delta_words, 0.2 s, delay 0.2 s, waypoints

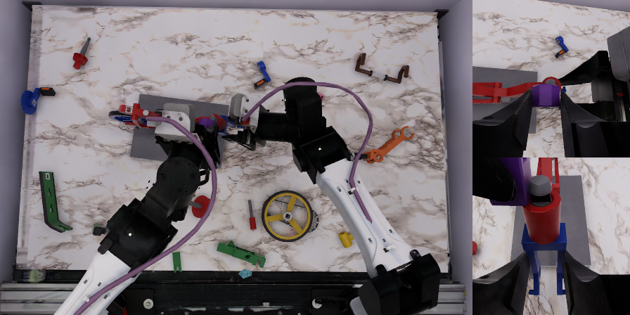R -12 695 124, -93 34 12, 13 0 99, 37. L -52 605 111, 23 39 89, 95 -28 -12, 28. Camera 853, 1 100 8, 100 -1 0

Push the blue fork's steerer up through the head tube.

R left 2 up 5 away 1 tipaway 2 tipleft 1 close 37 L right 6 up 14 away 36 tipaway 3 ccw 1 tipright 1 close 28
